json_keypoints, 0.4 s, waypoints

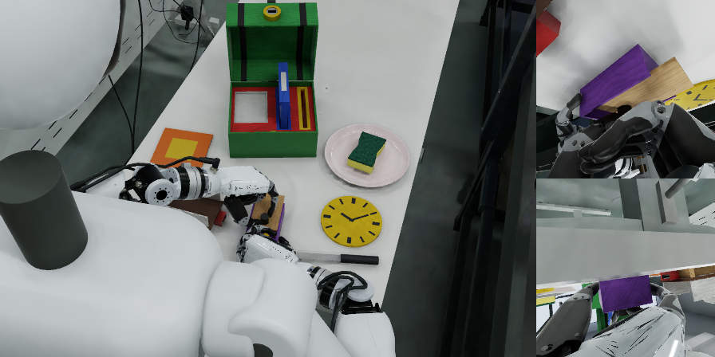R 336 -126 15, 86 30 -41, -27 95 14, 65, tips 10 88 190, 10 178 202, -6 116 148, -24 121 145, -43 126 152. L 363 -128 47, -28 -57 -77, 77 -62 18, 16, tips 37 109 187, 39 158 195, 43 120 148, 60 122 142, 74 130 132. Camera -249 -266 938, 62 13 -77, 21 -98 0
{"right": {"points": [232.7, -162.4, 64.9, 347.1, -166.6, 9.3, 324.2, -85.5, 21.0], "thumb": [9.6, 88.0, 190.3], "index": [9.5, 177.6, 201.8], "middle": [-6.4, 116.2, 148.2], "ring": [-23.9, 120.9, 145.1], "little": [-42.5, 125.7, 151.5]}, "left": {"points": [396.9, -59.3, 139.5, 376.9, -138.8, 50.1, 349.6, -116.9, 43.8], "thumb": [36.6, 109.2, 187.1], "index": [39.1, 157.9, 194.9], "middle": [43.0, 120.0, 148.4], "ring": [60.2, 121.6, 142.1], "little": [74.4, 130.1, 131.7]}}

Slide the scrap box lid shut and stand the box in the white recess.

{"right": {"points": [233.4, -162.4, 65.5, 341.1, -144.4, 12.2, 330.9, -107.9, 17.5], "thumb": [9.6, 87.9, 190.2], "index": [9.5, 177.5, 201.8]}, "left": {"points": [381.3, -59.0, 139.1, 355.8, -134.3, 48.7, 340.4, -122.0, 45.1], "thumb": [36.6, 109.1, 187.2], "index": [39.1, 158.0, 194.9]}}
